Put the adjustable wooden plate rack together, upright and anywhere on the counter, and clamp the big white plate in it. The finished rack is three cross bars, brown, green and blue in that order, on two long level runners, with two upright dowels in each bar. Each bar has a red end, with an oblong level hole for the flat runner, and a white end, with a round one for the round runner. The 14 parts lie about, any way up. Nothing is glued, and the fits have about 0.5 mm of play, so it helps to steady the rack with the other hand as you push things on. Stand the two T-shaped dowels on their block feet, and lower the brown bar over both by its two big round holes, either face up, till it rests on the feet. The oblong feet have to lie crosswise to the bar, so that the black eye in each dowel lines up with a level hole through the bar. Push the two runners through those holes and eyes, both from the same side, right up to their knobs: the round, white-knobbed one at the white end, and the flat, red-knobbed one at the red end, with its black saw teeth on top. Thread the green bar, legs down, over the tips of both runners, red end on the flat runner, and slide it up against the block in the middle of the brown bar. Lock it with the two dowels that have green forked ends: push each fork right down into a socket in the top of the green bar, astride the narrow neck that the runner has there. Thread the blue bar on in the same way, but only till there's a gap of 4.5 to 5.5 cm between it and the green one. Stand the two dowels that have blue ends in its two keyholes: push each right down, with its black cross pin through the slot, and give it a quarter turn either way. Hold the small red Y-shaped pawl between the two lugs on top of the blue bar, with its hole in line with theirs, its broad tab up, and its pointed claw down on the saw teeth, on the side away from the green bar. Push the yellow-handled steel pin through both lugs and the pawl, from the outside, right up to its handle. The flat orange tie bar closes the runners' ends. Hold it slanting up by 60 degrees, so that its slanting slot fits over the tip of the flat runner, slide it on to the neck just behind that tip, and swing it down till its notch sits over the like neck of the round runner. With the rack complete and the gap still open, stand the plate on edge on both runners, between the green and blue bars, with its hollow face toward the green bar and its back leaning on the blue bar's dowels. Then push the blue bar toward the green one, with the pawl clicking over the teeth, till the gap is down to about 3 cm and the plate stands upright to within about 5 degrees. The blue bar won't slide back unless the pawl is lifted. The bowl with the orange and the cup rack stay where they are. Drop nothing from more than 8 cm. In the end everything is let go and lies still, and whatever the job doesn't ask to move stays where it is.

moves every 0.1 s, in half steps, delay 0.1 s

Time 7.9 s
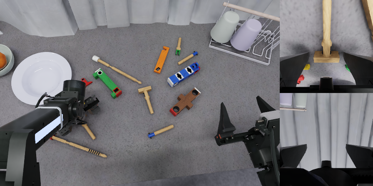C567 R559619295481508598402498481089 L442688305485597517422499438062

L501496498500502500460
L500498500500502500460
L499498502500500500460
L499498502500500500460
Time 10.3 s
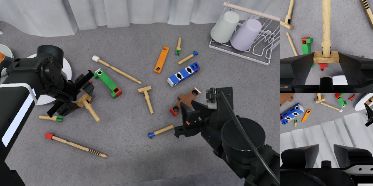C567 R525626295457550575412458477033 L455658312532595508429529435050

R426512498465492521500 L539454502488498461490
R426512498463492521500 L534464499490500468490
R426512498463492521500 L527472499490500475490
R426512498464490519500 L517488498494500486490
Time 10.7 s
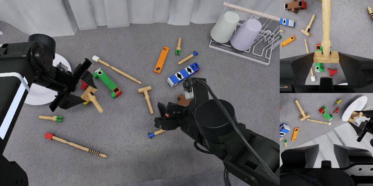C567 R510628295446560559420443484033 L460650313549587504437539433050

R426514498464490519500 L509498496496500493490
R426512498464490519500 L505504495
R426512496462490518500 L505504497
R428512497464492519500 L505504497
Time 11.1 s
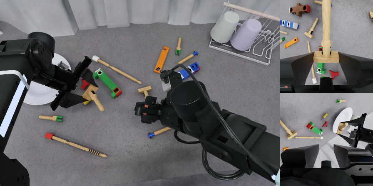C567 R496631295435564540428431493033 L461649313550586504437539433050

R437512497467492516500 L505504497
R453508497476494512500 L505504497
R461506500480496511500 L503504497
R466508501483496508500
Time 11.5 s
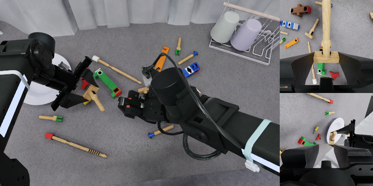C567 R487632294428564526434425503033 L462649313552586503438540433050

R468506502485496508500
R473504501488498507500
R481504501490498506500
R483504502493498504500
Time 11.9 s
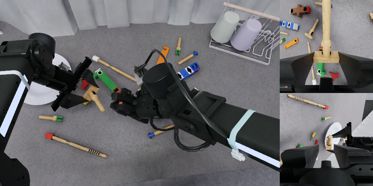C567 R482633294425563519437423508033 L462649313552586503438540432050

R482504503493498504500
R482504503493498504500
R482504503493498504500
R487504503
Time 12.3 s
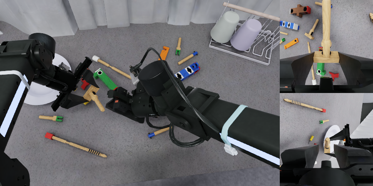C567 R479634294423562515439422511033 L462649313552586503438540432050

R493504502
R495504503
R497504503
R498504501
R498504501
hold
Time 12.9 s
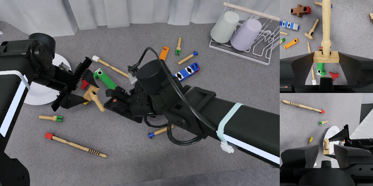C567 R478634294423562514439421511033 L462649313552586503438540432050

hold
hold
hold
R493504502
R486508505
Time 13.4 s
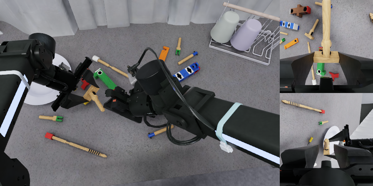C567 R478634294423562514439421511033 L462649313552586503438540432050

R481514507
R481514507
R486512506
R490510506
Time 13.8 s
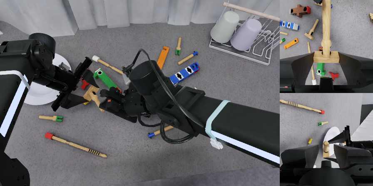C567 R474637295422562514439421511033 L462649313552586503438540432050

R490510506
R488510505
R491506504
R493506504
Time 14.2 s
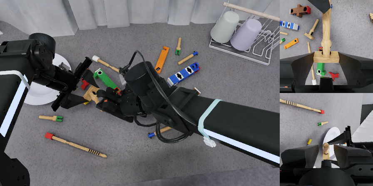C567 R472638295422562514439421511033 L462649313552586503438540432050

R493508504
R495508503
R498504501
hold
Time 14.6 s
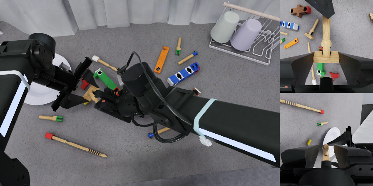C567 R471639295422562514439421511033 L462649313552586503438540432050

hold
R501502502501502498467
R501502502501502498467
R501502502498500499481
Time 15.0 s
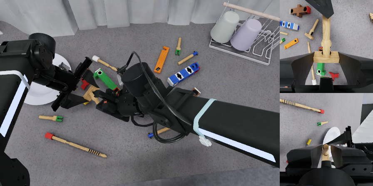C567 R471640296423562514439422512012 L462649313552586503438540432050

R500500500500500500490
R502500501500500500490
R501500502500500500490
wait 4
L500500500501500498517
L500500500501502498517
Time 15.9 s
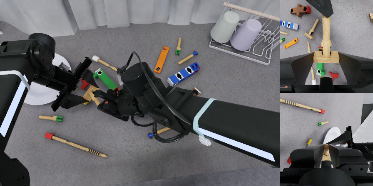C567 R471640296423562514439422512012 L462650313552586503438540432051

L500500500500502500515
hold
L497500503
L497500503
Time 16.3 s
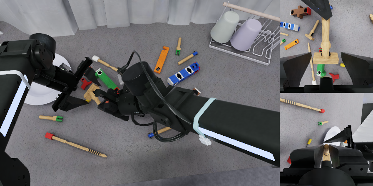C567 R471640296423562514439422512012 L462649313552585502438540433065

hold
hold
hold
L488484499
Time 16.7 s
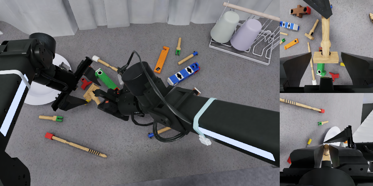C567 R471640296423562514439422512012 L462649313552585502438540433065

L478466498
L470456496
L469456493
R500504500494504498490 L483472493
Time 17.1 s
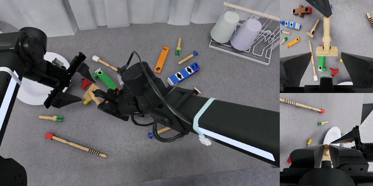C567 R471640296423562514439422512012 L457642313552586503438540433065

R501510502488508499490 L493490494
R502518507478516496490
R503524511472522496490
R505528514466526495490
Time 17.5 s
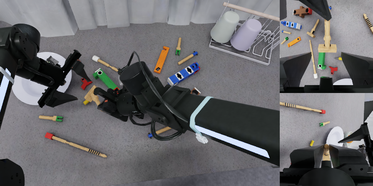C567 R471642296425565513439424524012 L456641312552586503438540433065

R505530514464526494490
R507530512462528494490
R507530512462528496490
R507532512462528496490
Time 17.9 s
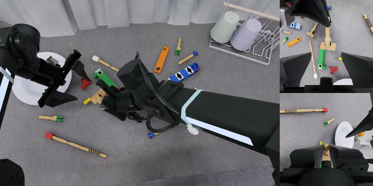C567 R471647299429570510442434549012 L456641312552586503438540433065

R506532510462528496490
R504532507460528495490
R504530507460528495490
R506530510460528495490
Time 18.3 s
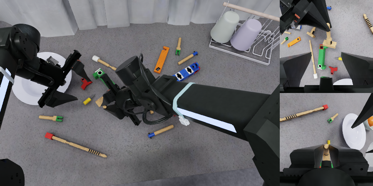C567 R471653300433574506450449571012 L456641312552586503438540433065

R508532508460528493490
R508532508460528493490
R507532506460528493490
R507532506460526495490
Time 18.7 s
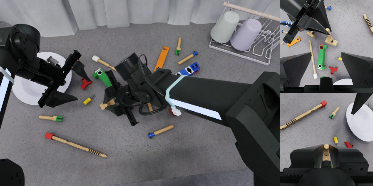C567 R471658303436577500462468587012 L456641312552586502438540433065

R507528504464524496490
R508522502472518496490
R506518500476516496490
R504518499476514496490
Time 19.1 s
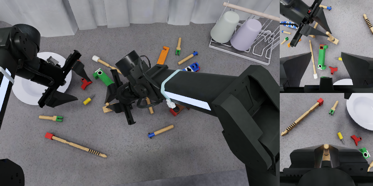C567 R471661304437577495472483594012 L456641312552585502438540433065

R506520500476516496490
R507516498480512497490
R507514498480512497490
R506516500478512496490
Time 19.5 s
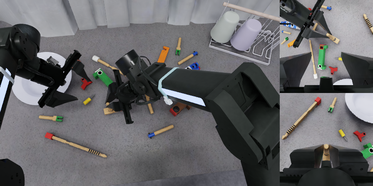C567 R471663305438578492479492597012 L456641312552585502438540433065

R507514498482510497490
R508510494488506497490
R504504493492504498490
R504504493494502498490
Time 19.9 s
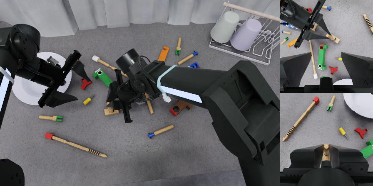C567 R471664305438578491482497598012 L456641312552585502438540433065

R504504493494502498490
R504504493
R504504493
R504504495
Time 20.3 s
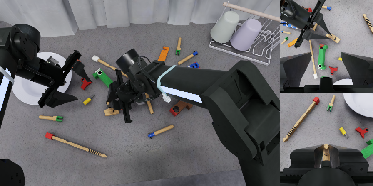C567 R472664305438578490483499598012 L456641312552585502438540433065

R503502497
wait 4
R499502502
R499504502
R499508502
R499510504
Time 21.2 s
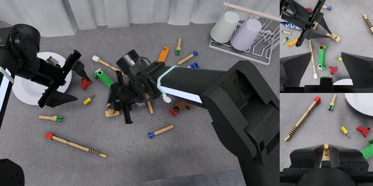C567 R472665304439578489483500599012 L456641312552585502438540433065

R499510504
R499510504
R499508504
R499508502
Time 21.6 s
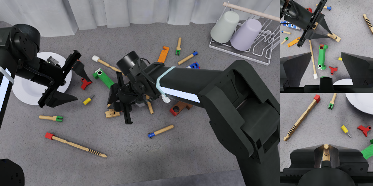C567 R472667304439578489483500599012 L456641312552585502438540433065

R499506502
R499504502
R499504502
R501504502
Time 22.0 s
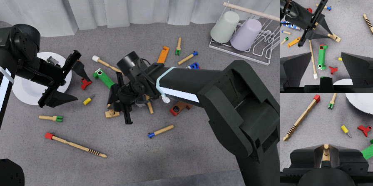C567 R472667305438578489483500599012 L456641312552585502438540433065

R501504502
R501504502
R499504502
R501504502
hold
R499502502502500501517
R500502500500500500517
R502502501500500500514
R501496498
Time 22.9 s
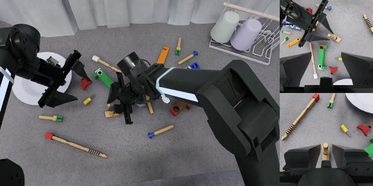C567 R472668305438578490483500599027 L456641312552585502438540433065

R499496498
R499496498
R498494499
R500496500
hold
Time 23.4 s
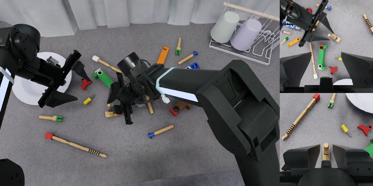C567 R472668305438578489483500599028 L456641312552585502438540433065

R510486503
R518474503
R529468506503496497508
R536470504505492495508
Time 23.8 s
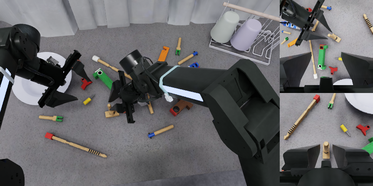C567 R475664306438578489482499598031 L456641312552585502438540433065

R539482500512484493505
R537492500517478490500
R536506498521470485500
R535514495524466482500
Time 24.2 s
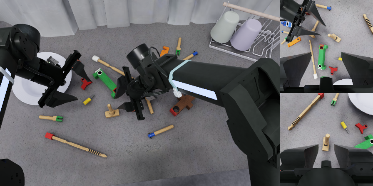C567 R482662305444582489470493595035 L456641312552585502438540433065

R532516496526466482500
R532516496527464485500
R530514496527464485500
R532516496528464483500
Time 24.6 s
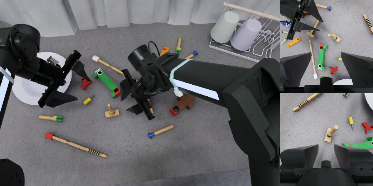C567 R488665305453588491450482585035 L456641312552585502438540433065

R532516496528464483500
R532516498528464483500
R532514498528464483500
R532514498528464483500
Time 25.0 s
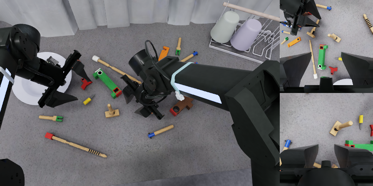C567 R494668304464593496431476568035 L456641312552585502438540433065

R531514500528464483500
R530514504530464483500
R530514504530464483500
R528512506529464485500
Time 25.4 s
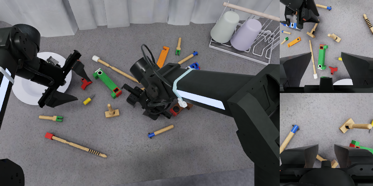C567 R500670303473596503416475548035 L456641312552585502438540433065

R528512506529464485500
R527510507530464483500
R527510507530464483500
R527510507529464485500
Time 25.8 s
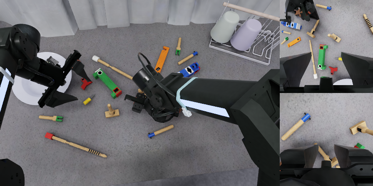C567 R505673303481597513405478524035 L456641312552585502438540433065

R527510507529464485500
R525510509531464486500
R525508509531464486500
R520506510528468487500
